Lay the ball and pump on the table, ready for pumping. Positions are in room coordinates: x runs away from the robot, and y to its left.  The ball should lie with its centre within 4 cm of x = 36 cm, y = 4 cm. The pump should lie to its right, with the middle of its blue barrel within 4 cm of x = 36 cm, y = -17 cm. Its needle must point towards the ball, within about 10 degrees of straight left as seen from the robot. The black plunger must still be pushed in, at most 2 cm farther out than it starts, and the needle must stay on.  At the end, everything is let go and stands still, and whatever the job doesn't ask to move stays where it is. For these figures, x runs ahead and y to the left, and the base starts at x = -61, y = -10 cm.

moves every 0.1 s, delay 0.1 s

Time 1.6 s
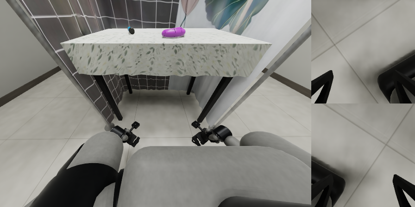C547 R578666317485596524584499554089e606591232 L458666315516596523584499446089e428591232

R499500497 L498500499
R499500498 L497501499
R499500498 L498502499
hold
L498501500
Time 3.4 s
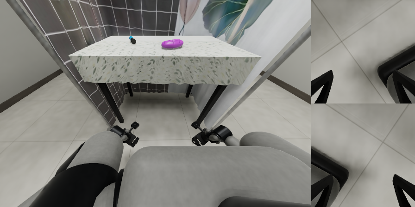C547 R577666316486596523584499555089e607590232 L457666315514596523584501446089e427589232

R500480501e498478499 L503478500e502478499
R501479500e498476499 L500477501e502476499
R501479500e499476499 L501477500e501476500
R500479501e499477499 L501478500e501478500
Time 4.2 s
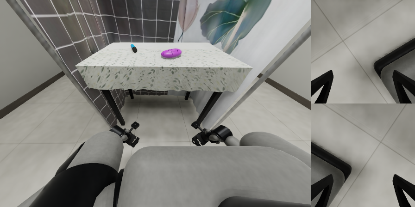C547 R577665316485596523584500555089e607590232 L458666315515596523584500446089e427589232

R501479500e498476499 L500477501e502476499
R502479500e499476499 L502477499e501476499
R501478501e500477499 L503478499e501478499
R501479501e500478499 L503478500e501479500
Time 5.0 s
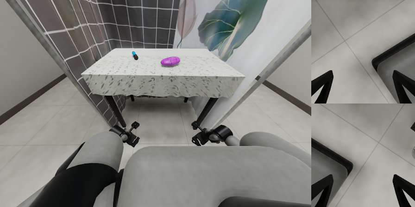C547 R577665316485596523584500555089e607590232 L457665315515596523584500446089e427589232

R502478501e499476499 L501477500e501476499
R501478501e499477499 L502477500e501478500
R500479501e499478499 L502478500e501479499
R500479501e500479499 L502478500e501479500
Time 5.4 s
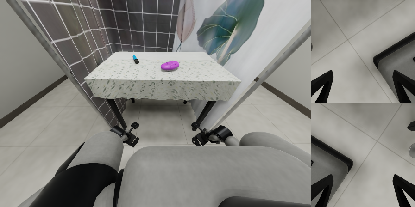C547 R577666315486596523583499555089e607590232 L457666315513596523584501446089e427589232

R500480501e500479499 L502478500e501479500
R500480501e499478499 L502478501e502479499
R501479500e498476499 L501477501e502476499
R502478501e499476499 L502478499e501476500
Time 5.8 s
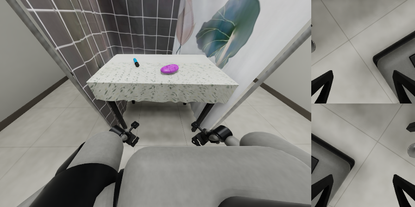C547 R577666315485596523583500555089e607590232 L457666315513596524584501446089e427589232

R501478501e500477499 L503478500e501478499
R501479501e500478499 L502478500e501479500
R501480501e500479499 L502478500e501479499
R501480501e500479499 L502478500e501479500
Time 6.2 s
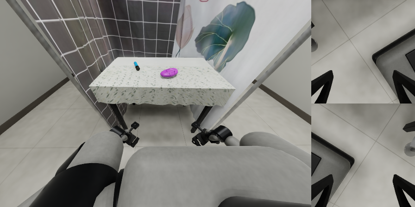C547 R577666315486596523583499555089e607590232 L457666315513596523584501446089e427589232

R501480501e500479499 L502478500e501479500
R500480501e498478499 L502478501e502478500
R501479500e498476499 L501477501e502476500
R502478501e499476499 L501477500e502476500
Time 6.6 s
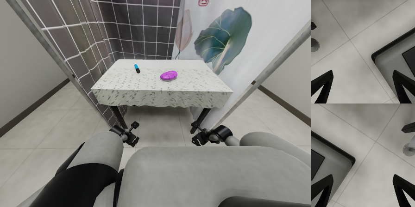C547 R577665315485596523583500555089e607590232 L457666315514596523584501446089e427589232

R501478502e499477499 L501477501e501478499
R500479501e499478499 L502478501e501479499
R500480500e500479499 L502478500e501479499
R500480501e500479499 L502478500e500479500
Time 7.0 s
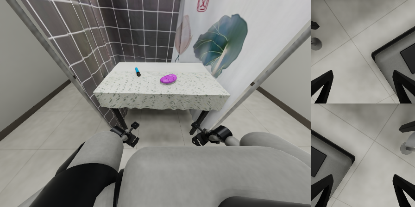C547 R577666315486596523584499555089e607590232 L457666315514596523584501446089e427589232

R500479502e498478499 L503478501e502479499
R501479500e498476499 L501477501e502476499
R502479500e499476499 L501477500e501476499
R500479501e499478499 L502477500e501478499
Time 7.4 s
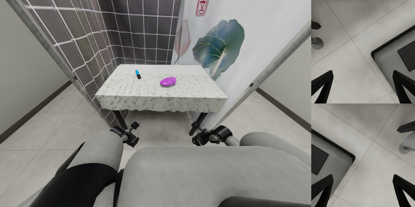C547 R577666315486596523584499555089e607590232 L457666315513596523584501446089e427589232

R500479501e499479499 L502477500e501479500
R500480501e500479499 L502478500e501479500
R500479501e500478499 L503477501e501479500
R500479500e500478499 L503477501e500479500
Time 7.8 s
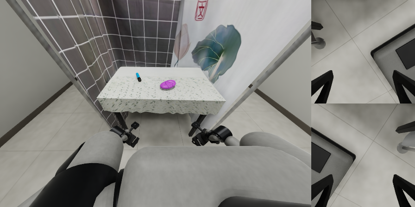C547 R577666315486596523583499555089e607590232 L457666315513596523584501446089e427590232

R500485500e500484499 L502483501e500485500
R501492501e500492499 L502491501e500492500
R501497501e499497499 L503496500e501497500
R501499502e499498499 L502498500e501499499
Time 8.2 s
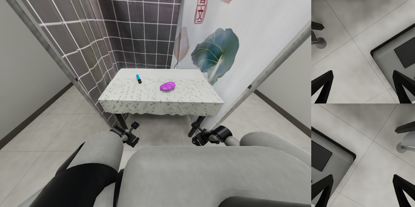C547 R577666315486596523583499555089e607590232 L457666315513596523584501446089e427589232

Re500498500 L502498500e501499499
Re500498499 L503498500e501499500
L502498500
L502498500
L502498500
L501499500
hold
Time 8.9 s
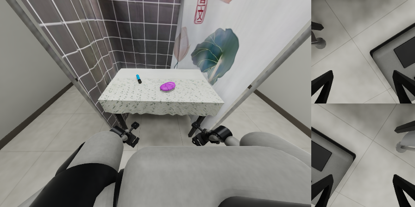C547 R578666315486596523584499555089e608589233 L457666315514596523584501446089e426589233

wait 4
R498485500499496500500 L501485500498505501500
R497471501497492499500 L502471500497509502500
R498453504496487496500 L499454504497513504500
R499444505496484494500 L497447503495516506500
R498441505496482493500e543410561 L499444503495517507500e460413557
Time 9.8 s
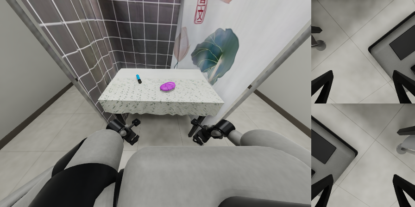C547 R574654315483597515576503565089e614581239 L460653314517597515576497435089e420580239

R503440507497481491500 L493441506497517510500
R508436513499482490500 L487438511499517511500
R504434516500483491500 L490437515500517510500
R501435520501483492500 L494436520500516508500
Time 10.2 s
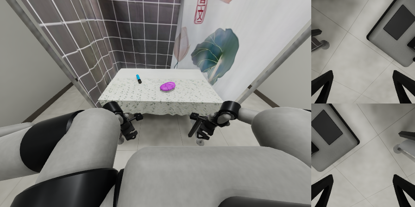C547 R572636314488599504560504580089e624551258 L461635313512599504561496421089e410551256

R503435525501484492500 L493436525501515508500
R502445525501487494500 L495446525502513506500
R499454522502489496500 L498456522501510504500
R499469515501493497500e493474505 L499470516501507503500
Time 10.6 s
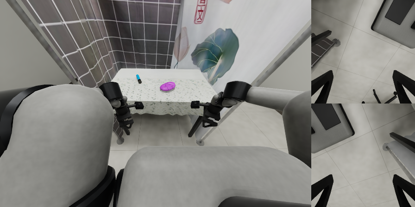C547 R573611322497600500539501592089e622532263 L459610320502600499541498409089e412530261

R500479512501495498500e492477504 L499481511501505502500e507479503
R500485511502498499500 L497491507e506484502
R499491506 L496492508
L498496506
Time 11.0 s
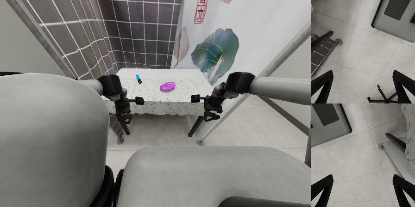C547 R573603326499600500533500594089e620525264 L460604322501600498535498407089e414525262

L498500503
L498500503
L498500503
L497500502
L498500502
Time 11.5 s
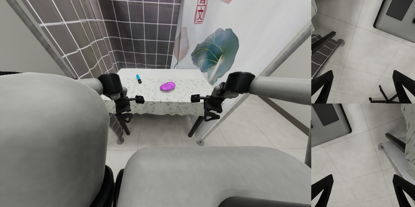C547 R572603326499600501533500594089e619525265 L460603323501600500535499406089e414524262

L498499501
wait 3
B505501500
B510501500
B515501500
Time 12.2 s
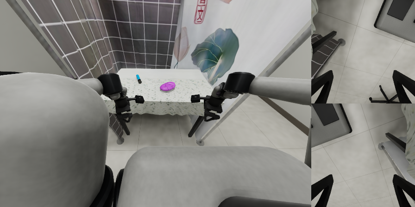C547 R573603325499600500533500594089e619525265 L459603324500600500535500406089e414524262

B518501500
B519502500
B519502500
B519502500
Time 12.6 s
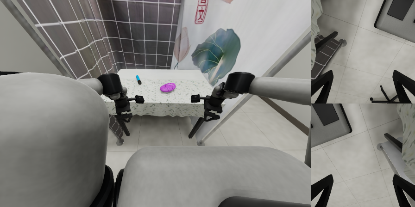C547 R573603325499600500533500594089e620525265 L459603324500600500535500406089e414524262

B519502500
B519502500
B519502500
B519502500
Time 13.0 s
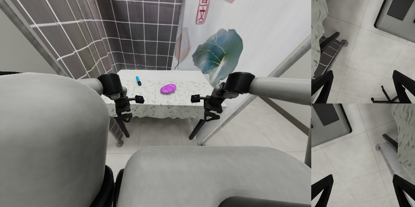C547 R573603325499600500533500594089e619525265 L459603324500600500535500406089e414524262

B519502500
B518501500
B518501500
B518501500
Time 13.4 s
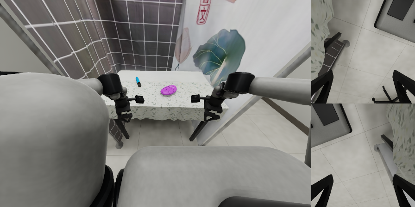C547 R573603325499600500533500594089e619525265 L459603324500600500535500406089e414524262

B519502500
B519502500
B519502500
B519502500
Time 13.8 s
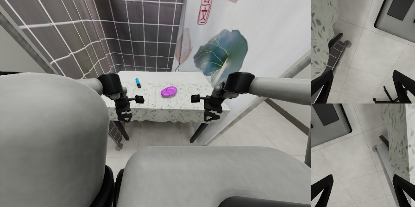C547 R573603325499600500533500594089e619525265 L459603324500600500535500406089e414524262

B519502500
B519502500
B519502500
B519502500
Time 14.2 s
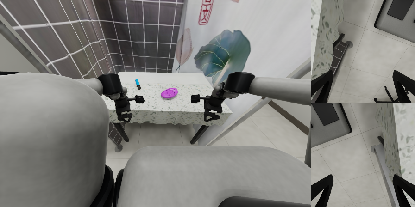C547 R573603325499600500533500594089e619525265 L459603324500600500535500406089e414524262

B519502500
B519502500
B519502500
B519502500
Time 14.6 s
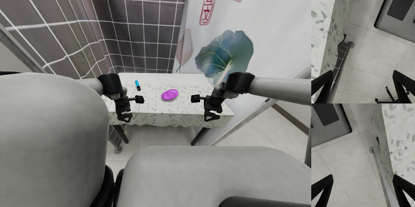C547 R573603325499600500533500594089e619525265 L459603324500600500535500406089e414524262

B519502500
B519501500
B519501500
B519501500
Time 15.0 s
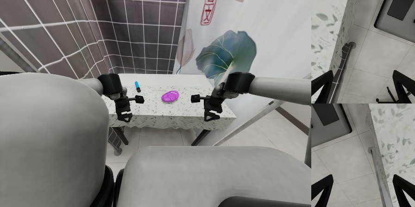C547 R573603325499600500533500594089e619525265 L459603324500600500535500406089e414524262

B519502500
B519502500
B519502500
B519502500
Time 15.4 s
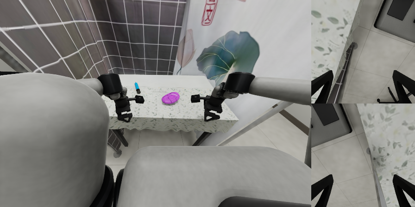C547 R573603325499600500533500594089e619525265 L459603324500600500535500406089e414524262

B518502500
B518502500
B518502500
B519502500
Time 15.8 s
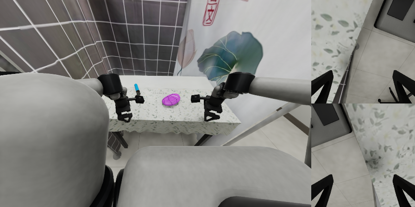C547 R573603325499600500533500594089e619525265 L459603324500600500535500406089e414524262

B519502500
B519502499
B519502500
B519502500
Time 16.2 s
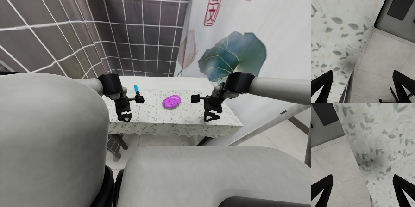C547 R573603325499600500533500594089e620525265 L459603324500600500535500406089e414524262

B519501500
B519501500
B519501500
B519502500
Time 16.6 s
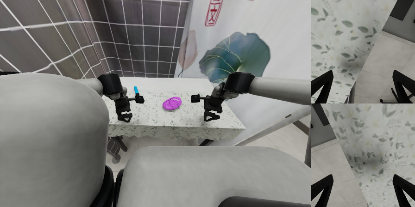C547 R573603325499600500533500594089e619525265 L459603324500600500535500406089e414524262

B519502500
B519502500
B519502500
B519502500
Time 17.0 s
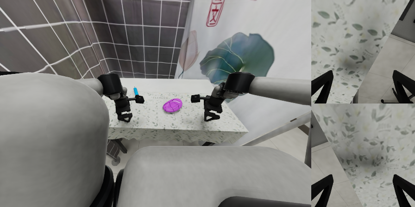C547 R573603325499600500533500594089e619525265 L459603324500600500535500406089e414524262

B519502500
B519502500
B519502500
B519502500
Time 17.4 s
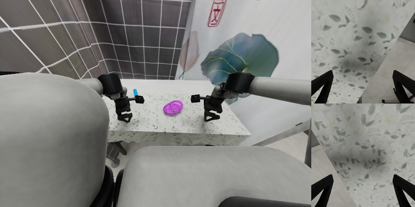C547 R573603325499600500533500594089e619525265 L459603324500600500535500406089e414524262

B519502500
B518502500
B518502500
B518501500
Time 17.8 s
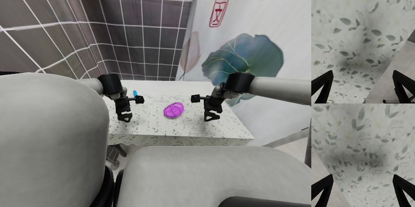C547 R573603325499600500533500594089e620525265 L459603324500600500535500406089e414524262

B519501500
B519501500
B519502500
B519502500
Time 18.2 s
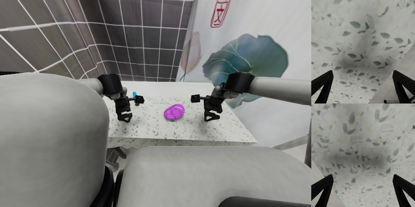C547 R573603325499600500533500594089e619525265 L459603324500600500535500406089e414524262

B519502500
B519502500
B519502500
B519502500
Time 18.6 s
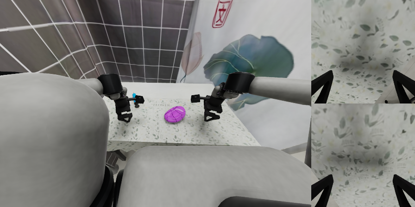C547 R573603325499600500533500594089e619525265 L459603324500600500535500406089e414524262

B519502500
B519502500
B519502500
B519502500
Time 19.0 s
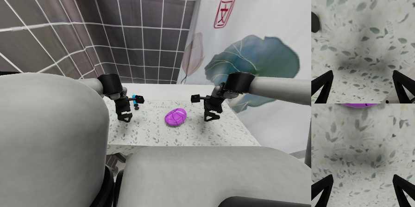C547 R573603325499600500533500594089e619525265 L459603324500600500535500406089e414524262

B519502500
B519502500
B519501500
B519501500
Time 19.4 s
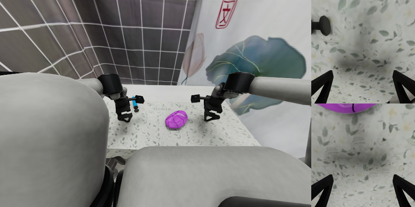C547 R573603325499600500533500594089e620525265 L459603324500600500535500406089e414524262

B518501500
B518502500
B518502500
B519502500
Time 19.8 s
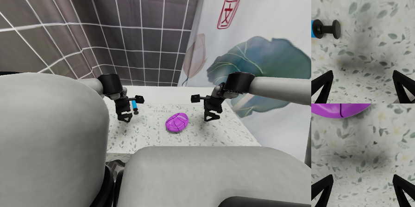C547 R573603325499600500533500594089e620525265 L459603324500600500535500406089e414524262

B519502500
B519502500
B519502500
B519502500
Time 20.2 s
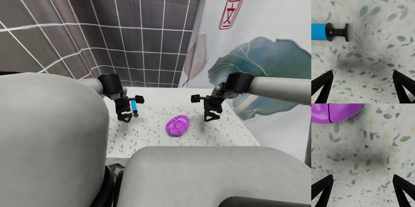C547 R573603325499600500533500594089e619525265 L459603324500600500535500406089e414524262

B519502500
B519502500
B519502500
B514501500
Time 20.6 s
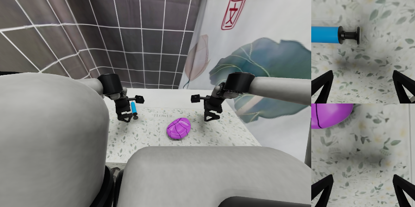C547 R573603325499600500533500594089e620525264 L459603324500600500535500406089e414524262

B509501500
hold
hold
hold
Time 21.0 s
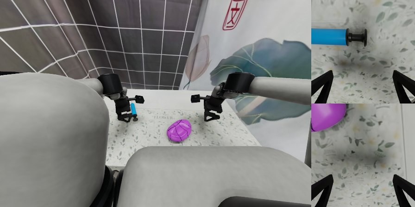C547 R573603325499600500533500594089e619525265 L459603324500600500535500406089e414525262

hold
R501499507 L514500495499505502494
R501499513 L527500491499511503494
R502499519500500499500 L548499484498518502500
R501498520 L556496483500522504500
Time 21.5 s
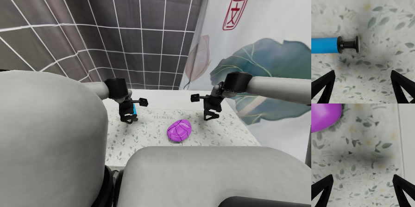C547 R573604328499600500534501594089e619526266 L465605321496600499526500403083e416526266

R500498516e493493510 L561496482500524504500e528491539
R500499511e493490507 L561494484501524504500e535487543
R500496509 L557494490503523505500
R499495507 L558495488503523505500
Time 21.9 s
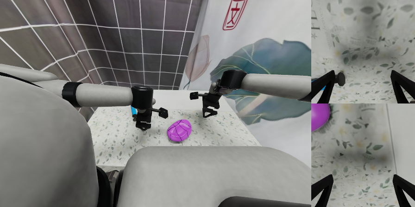C547 R574604333500600499534501594089e617525269 L489605312490600499494499400083e427525280

R500498503 L558498483502523505500
R500499502 L558498482502523505500
R500499502 L558499482502523505500e565489533
R500499502 L558499481502523505500e569486526
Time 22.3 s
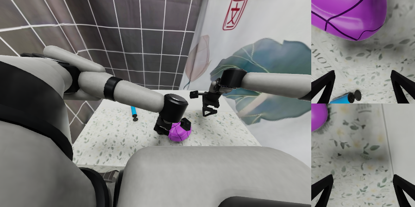C547 R574603334500600500534500594089e617525270 L512605306484599506463500407083e448524297

Re497493502 L558499481504524504500
Re496492501 L558499480504524504500
R500498501 L550500481503521504500
R500498502 L543500484502518504500
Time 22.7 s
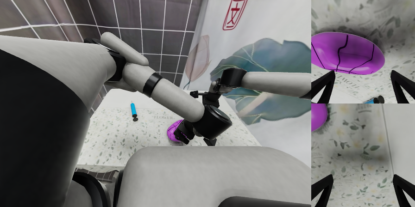C547 R574603334500600500534500594089e616523270 L535605299483597516435501424083e473520304

L529500488502513503500
L520499492502509502500
L508500496500504502500e514491496
Le507493497
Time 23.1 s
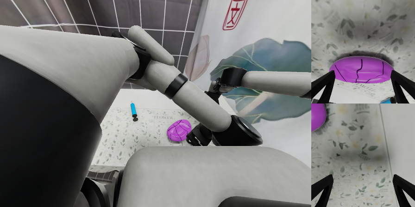C547 R574603334500600500533500594089e616523270 L546605294483596521423500436083e487518303

hold
L502499501
L502499501
L501499501
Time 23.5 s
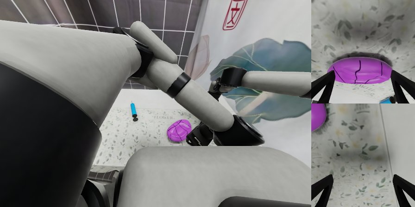C547 R574603334500600500533500594089e616523270 L546605294481596521423499436083e488517303

L501499501
L501499501
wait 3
L500511501
L500524501
L497532499
L498531498
